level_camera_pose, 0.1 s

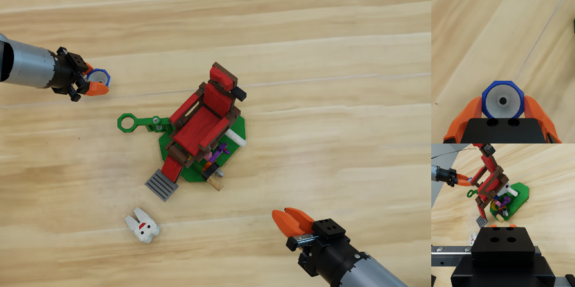R 100 569 67, -50 58 64, 83 52 18, 18. L -235 674 341, 40 87 28, 59 -1 -80, 46. Camera 756, 0 95 30, 100 0 0
R525642267450558564583552518018 L441668335540587528559499420046

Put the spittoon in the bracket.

R525642267450558564583552518019 L443665334541587526556499417032
